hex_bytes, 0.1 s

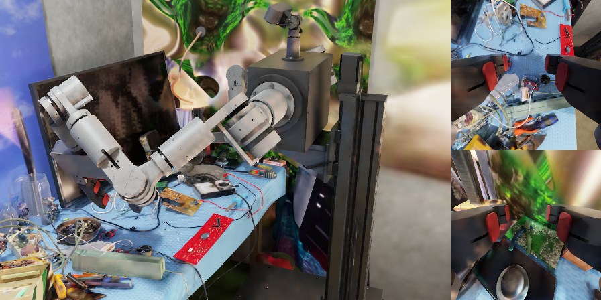R 3 779 2300, -4 33 94, 100 -1 5, 106. L -322 715 1481, 24 82 52, 92 -2 -38, 106. Camera 866, 0 34 94, 100 0 0

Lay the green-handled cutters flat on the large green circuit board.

8107F37E780080080000E800800800800800800007
